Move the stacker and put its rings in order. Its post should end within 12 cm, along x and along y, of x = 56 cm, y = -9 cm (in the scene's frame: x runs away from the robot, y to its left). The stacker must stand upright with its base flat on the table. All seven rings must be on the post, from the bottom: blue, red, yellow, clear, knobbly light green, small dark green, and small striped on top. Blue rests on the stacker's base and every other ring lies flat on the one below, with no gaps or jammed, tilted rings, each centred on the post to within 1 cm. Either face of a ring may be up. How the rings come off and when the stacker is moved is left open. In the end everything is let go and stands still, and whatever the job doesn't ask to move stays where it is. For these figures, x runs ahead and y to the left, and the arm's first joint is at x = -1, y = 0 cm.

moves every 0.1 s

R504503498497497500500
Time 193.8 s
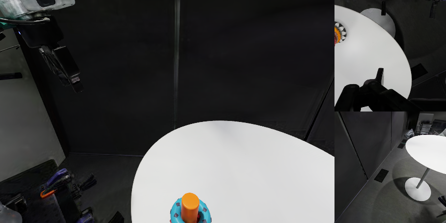C528 R437539352519598509428508569088e338482262

R507506495494494500500
R514511491489488499500
R519514487485484499500
R523516486483481499500
R526517486482480499500
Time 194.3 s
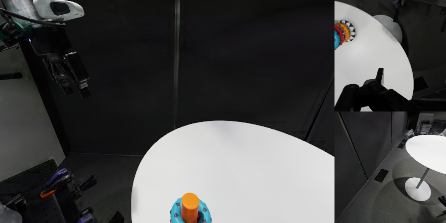C528 R441544347520598497419518555088e342478266

R528516487482479499500
R529515489482479499500
R529515490482478499500
R530515490482478499500
R530515490483478499500
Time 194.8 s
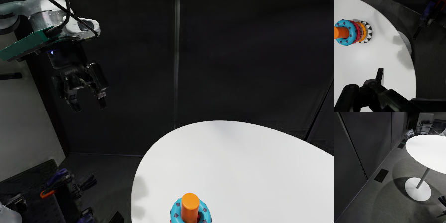C528 R450551341524595479409530528088e349470272

R530515490483478499500
R529516489483479499500
R529517489482479499500
R529518488482478499500
R528519487482478499500
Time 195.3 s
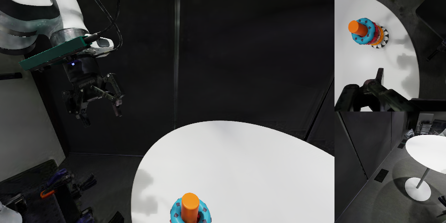C528 R460557337533587464406534496088e356465279

R528519486483478499500
R528519485483479499500
R528519484483479499500
R527520484483479499500
R527520485483479499500
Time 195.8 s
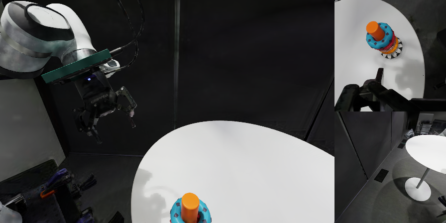C528 R469564331545577455412531465088e362461286

R526520485482479500500
R526520485482479500500
R526520486482479500500
R525519486483479500500
R524519487483479500500
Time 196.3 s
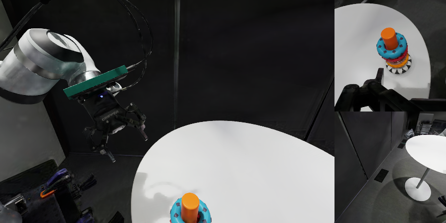C528 R478571326559564451425521438088e369458293

R521517489483479500500
R518515490482479501500
R515513492483480500500
R513511494483480500500
R517514491488485500500
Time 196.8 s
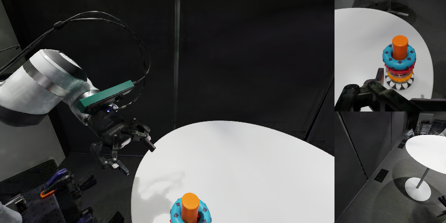C528 R485576322572552454444505418088e375457299

R520517489493490501500
R522518487497495501500
R522518488
R520514492
R518512494
